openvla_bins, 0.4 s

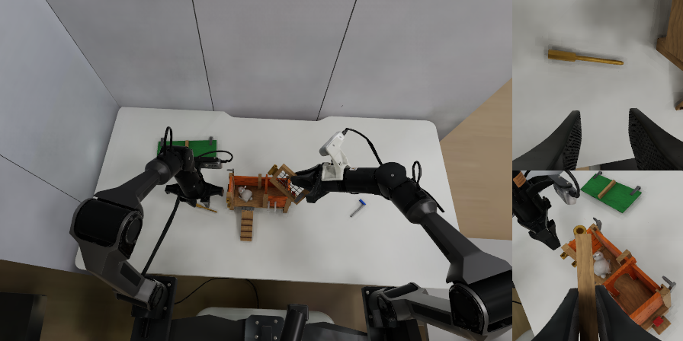R 104 20 766, -80 -1 60, 52 -51 68, 11. L -165 96 914, 11 58 81, 99 3 -16, 35. Camera 968, 1 -42 -91

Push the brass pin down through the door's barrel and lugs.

128 128 128 128 128 128 0 123 128 134 115 108 74 91
